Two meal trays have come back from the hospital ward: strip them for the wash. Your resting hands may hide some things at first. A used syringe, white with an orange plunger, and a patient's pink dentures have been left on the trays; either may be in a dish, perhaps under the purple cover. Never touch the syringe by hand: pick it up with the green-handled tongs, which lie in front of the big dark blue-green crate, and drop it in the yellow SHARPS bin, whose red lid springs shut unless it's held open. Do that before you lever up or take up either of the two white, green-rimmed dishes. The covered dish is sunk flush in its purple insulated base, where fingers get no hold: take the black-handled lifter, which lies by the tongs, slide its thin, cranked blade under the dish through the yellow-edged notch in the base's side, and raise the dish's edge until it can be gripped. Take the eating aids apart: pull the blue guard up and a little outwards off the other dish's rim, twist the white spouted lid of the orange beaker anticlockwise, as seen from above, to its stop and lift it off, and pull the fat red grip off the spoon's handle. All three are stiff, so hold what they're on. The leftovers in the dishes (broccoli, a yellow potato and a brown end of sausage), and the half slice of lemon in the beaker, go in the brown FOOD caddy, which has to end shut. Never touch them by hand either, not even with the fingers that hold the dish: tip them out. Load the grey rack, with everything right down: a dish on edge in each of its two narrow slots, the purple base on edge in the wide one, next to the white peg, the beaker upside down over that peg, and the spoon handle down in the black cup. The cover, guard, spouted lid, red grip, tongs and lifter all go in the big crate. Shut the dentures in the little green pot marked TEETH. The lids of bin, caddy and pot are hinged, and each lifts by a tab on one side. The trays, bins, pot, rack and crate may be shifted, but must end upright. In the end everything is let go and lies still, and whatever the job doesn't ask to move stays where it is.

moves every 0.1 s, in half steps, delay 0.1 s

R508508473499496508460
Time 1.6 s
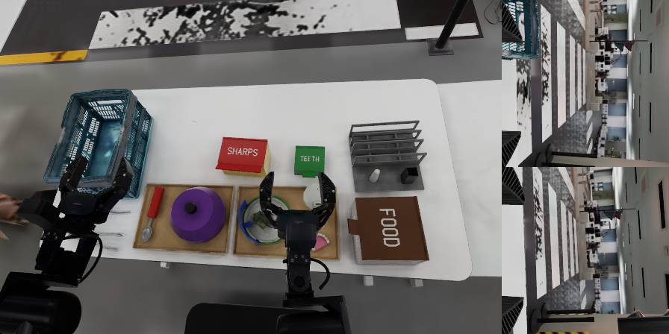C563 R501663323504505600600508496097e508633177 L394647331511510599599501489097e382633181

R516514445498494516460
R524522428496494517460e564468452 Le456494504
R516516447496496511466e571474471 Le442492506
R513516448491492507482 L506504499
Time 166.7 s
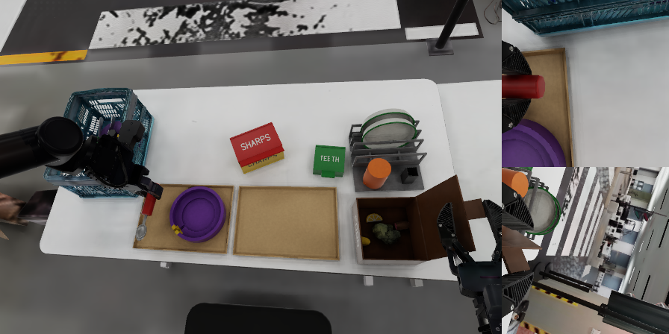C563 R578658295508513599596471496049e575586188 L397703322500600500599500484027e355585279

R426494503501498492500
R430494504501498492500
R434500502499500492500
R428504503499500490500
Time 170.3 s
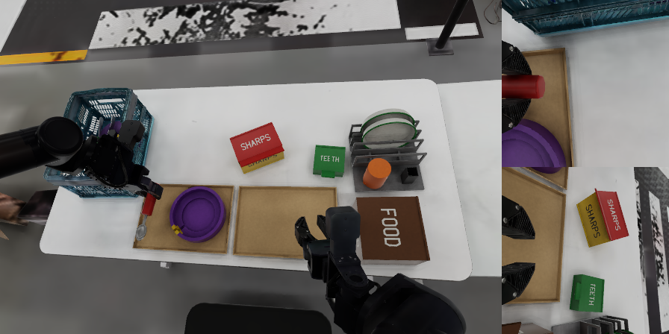C563 R505683295480572567598519509028e571601194 L397703322500600500599500484027e355585279

R446490530487498506500
R437502523481500505500
R423500529481498505500
R453496525490498503500
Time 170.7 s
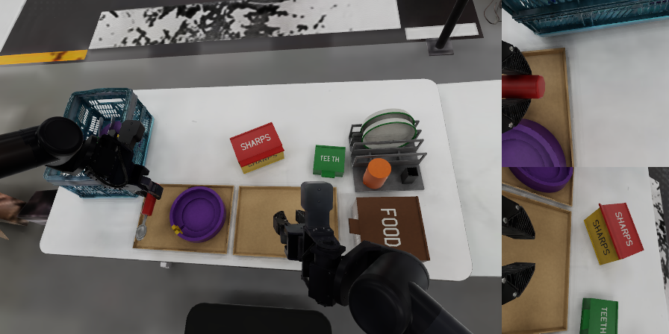C563 R492683299476581554597525506028e565614205 L397703322500600500599500484027e355585279

R453500523490498501500
R442512519484498498500
R423510525484496500500
R451504521490498499500
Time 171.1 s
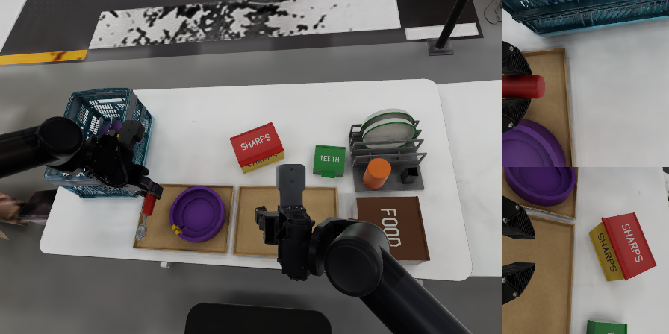C563 R482684302476585546597525505028e557623214 L397703322500600500599500484027e355585279

R452510519493496497500
R444522516493492493500
R426524517491490493500
R451514513493494495500
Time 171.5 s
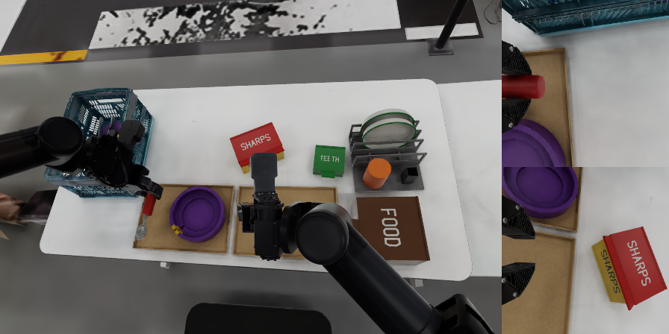C563 R472688306477589540597522507028e547629225 L397703322500600500599500484027e355585279

R455520513499492492500
R449532512500488486500
R434536508500486486500
R453524509501490490500
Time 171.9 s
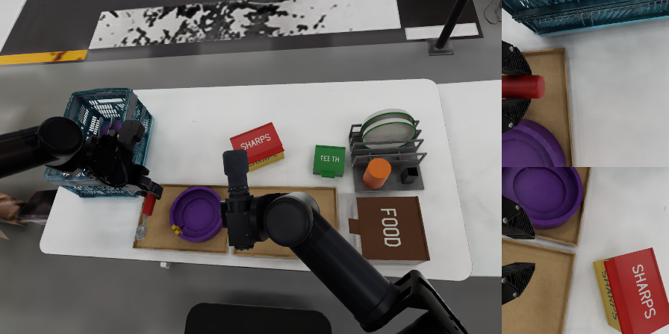C563 R460694309482591538598513514028e536633234 L397703322500600500599500484027e355585279

R464522505501492490500
R469522507503492490500
R466520503501492492500
R474518504501494494500
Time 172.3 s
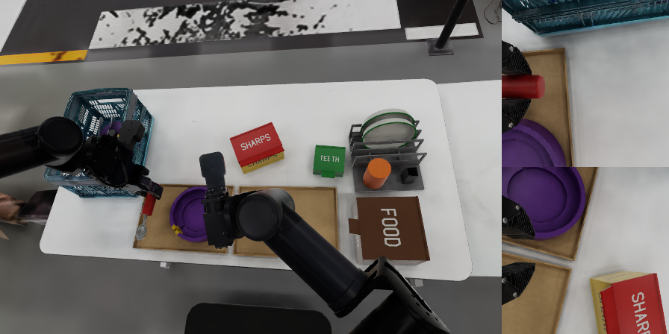C563 R453698310486592538598507519028e528634239 L397703322500600500599500484027e355585279

R481514505501494494500e487494522
R484512500499494496500e493494521
R486508502501496496500
R486508502
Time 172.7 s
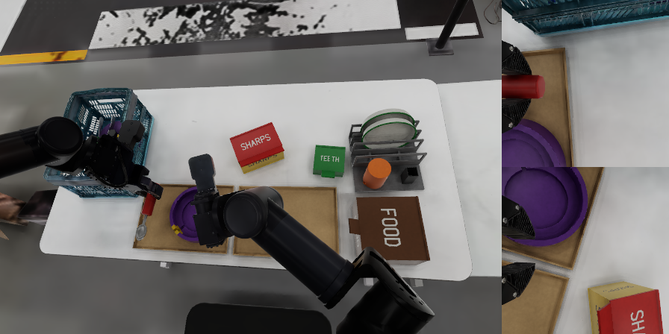C563 R451700311489592538597502523028e525634242 L397703322500600500599500484027e355585279

R484508500499496496500
R486508502
R490506503502498498500
R496504501e503494510
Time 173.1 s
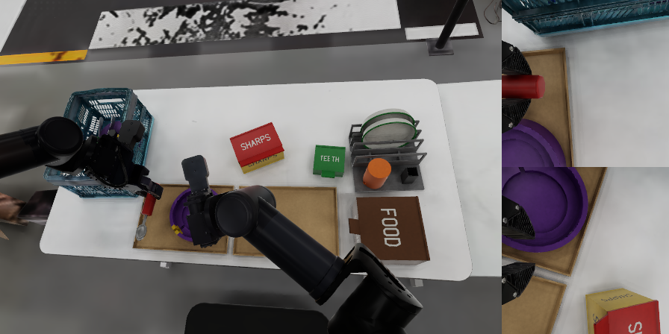C563 R448702311490592538597500524028e523634244 L397703322500600500599500484027e355585279

Re507494509
hold
hold
hold
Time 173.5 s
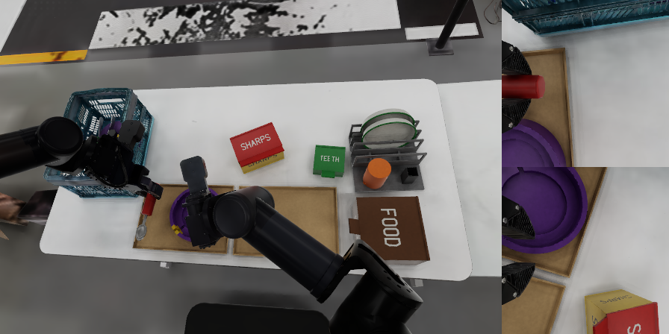C563 R448702311490592539597500525028e523633245 L397703322500600500599500484027e355585279

hold
R499520506
R496538515
R496548517
R494548517
R497528510500500498472
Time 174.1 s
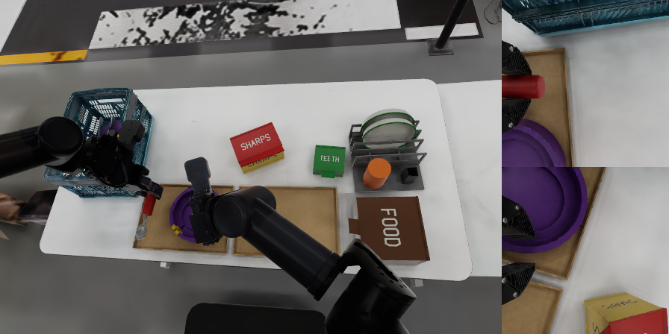C563 R447709314490592539597501525028e521633246 L397703322500600500599500484027e355585279

R499508504500500498472e499494510
R498500502500500500481
R502500502500500500491
R502500502500500500490
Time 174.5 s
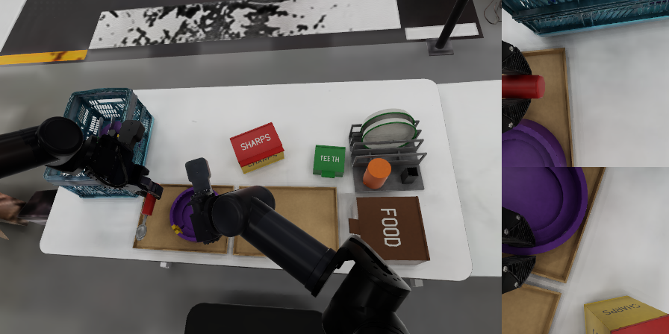C563 R446711315490592538597500525010e521632248 L397703322500600500599500484027e355585279

R502500500500500500490
R516456498
R530410496
R515426506
R497468507
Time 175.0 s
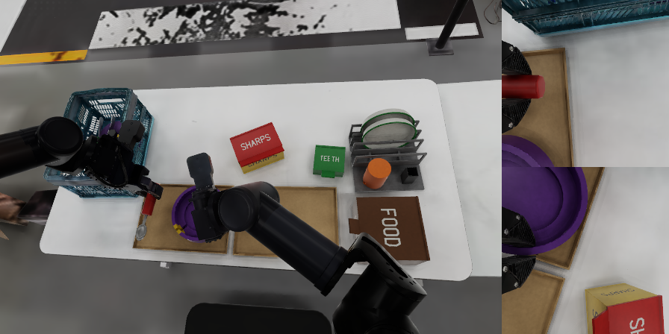C563 R451702314491592537597500524011e524631247 L397703322500600500599500484027e355585279

R496494499
R494496501
R494496501
R494496501
R494496501
R494496501
R496496501
